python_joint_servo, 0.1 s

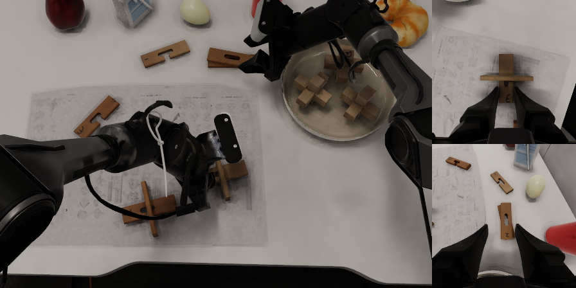R joints 17 145 -120 46 57 -85, 496 -22 55, 8 67 -74, 98 -17 -4, 50. L joints -42 110 -56 -19 26 50, 268 47 28, 8 -28 -96, -95 -31 1, 27. Camera -1 26 859, 37 0 -93, 4 -100 1
right.servo_j([0.302, 2.535, -2.089, 0.810, 1.001, -1.492])
right.gripper.move(0.050)
left.servo_j([-0.731, 1.923, -0.984, -0.325, 0.451, 0.871])
left.gripper.move(0.027)

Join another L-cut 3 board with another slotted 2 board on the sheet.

right.servo_j([0.303, 2.539, -2.105, 0.805, 0.979, -1.509])
left.gripper.move(0.015)
